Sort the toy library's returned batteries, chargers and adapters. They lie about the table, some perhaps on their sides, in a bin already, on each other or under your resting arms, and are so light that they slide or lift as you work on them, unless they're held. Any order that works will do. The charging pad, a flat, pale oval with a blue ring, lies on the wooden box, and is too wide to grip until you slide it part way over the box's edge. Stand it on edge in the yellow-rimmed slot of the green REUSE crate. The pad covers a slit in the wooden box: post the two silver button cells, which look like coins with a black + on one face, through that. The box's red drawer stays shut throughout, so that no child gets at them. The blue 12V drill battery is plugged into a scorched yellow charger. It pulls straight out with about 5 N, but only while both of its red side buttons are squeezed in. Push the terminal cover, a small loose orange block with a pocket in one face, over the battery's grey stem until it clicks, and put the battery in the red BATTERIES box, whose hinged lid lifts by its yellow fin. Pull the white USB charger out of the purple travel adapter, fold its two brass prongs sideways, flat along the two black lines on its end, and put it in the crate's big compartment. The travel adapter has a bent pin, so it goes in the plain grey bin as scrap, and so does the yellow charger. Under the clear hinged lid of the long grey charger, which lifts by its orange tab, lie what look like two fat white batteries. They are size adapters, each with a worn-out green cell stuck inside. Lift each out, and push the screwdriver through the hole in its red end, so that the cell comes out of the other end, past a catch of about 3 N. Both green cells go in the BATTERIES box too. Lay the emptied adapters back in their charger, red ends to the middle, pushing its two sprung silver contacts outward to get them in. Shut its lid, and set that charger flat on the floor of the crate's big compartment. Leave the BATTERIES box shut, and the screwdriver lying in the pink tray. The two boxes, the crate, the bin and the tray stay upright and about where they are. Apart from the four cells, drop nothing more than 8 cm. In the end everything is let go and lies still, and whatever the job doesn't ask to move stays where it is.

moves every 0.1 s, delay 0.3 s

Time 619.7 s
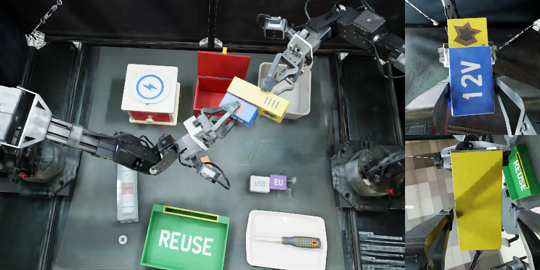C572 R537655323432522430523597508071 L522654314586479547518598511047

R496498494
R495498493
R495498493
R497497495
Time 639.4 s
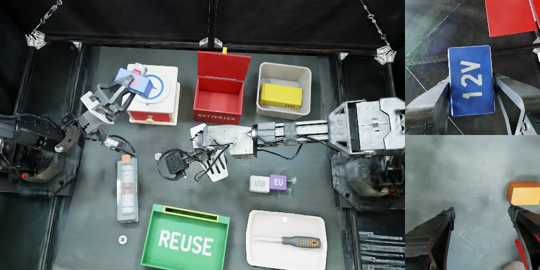C572 R507716307507600499465503593067 L463664335579491561499599516047

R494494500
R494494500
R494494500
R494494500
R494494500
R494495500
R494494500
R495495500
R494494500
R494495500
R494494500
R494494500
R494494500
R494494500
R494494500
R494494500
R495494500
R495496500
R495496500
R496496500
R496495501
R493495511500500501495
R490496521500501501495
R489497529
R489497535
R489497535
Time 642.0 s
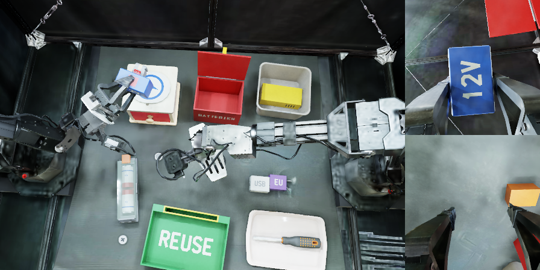C572 R506715307507600499464503593064 L463664335579491561499599516047

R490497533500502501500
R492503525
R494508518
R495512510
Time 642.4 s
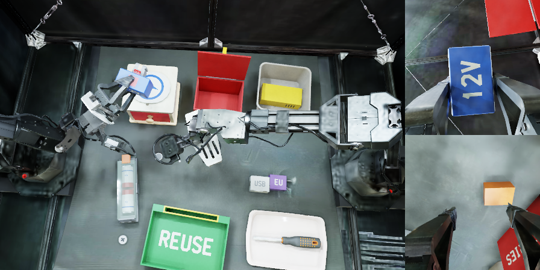C572 R504716317507600499465503594063 L463664335579491561499599516047

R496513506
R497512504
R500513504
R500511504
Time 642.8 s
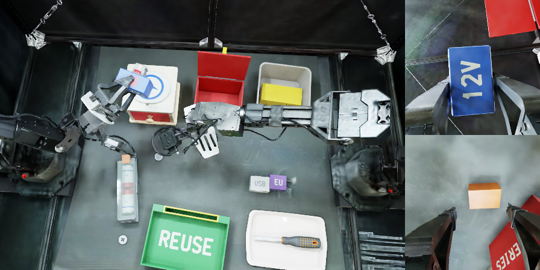C572 R503720322507600499466503594063 L463664335579491561499599516047

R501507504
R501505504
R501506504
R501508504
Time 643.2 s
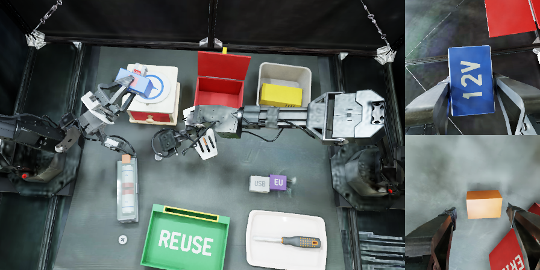C572 R502724322506600499466503594063 L463664335579491561499599516047

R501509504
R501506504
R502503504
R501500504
